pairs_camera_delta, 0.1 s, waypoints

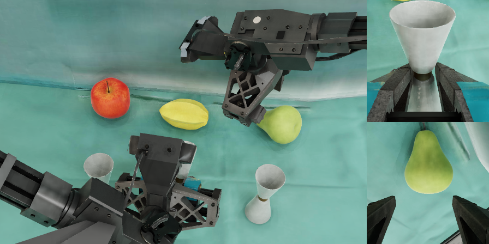R 142 -39 790, 28 39 88, 52 -83 20, 56. L -4 92 736, 25 -28 93, 97 14 -22, 20. Camera 715, 0 -63 -78

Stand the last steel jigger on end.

R: position x=-7 y=-1 z=+44 rotation rx=-8.1 ry=+2.0 rz=-3.8 grip=+1 | L: position x=-2 y=+3 z=+6 rotation rx=+16.4 ry=+3.8 rz=+2.1 grip=-20
